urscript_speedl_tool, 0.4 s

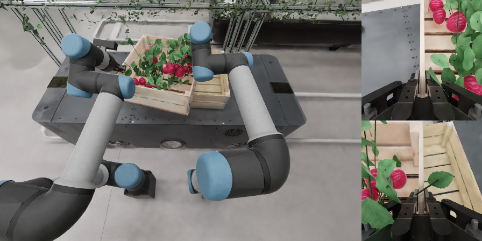R 110 543 688, 13 84 53, 97 0 -23, 8. L -289 534 605, 13 82 56, 97 0 -23, 8. Camera 832, 2 86 51, 100 -2 0

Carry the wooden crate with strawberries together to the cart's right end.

speedl(in_tool([0.008, 0.056, 0.005, -0.02, 0.01, 0.04]), a=5) # right
rq_move(255) # right
speedl(in_tool([0.020, 0.049, 0.014, -0.03, 0.01, 0.03]), a=5) # left
rq_move(255) # left
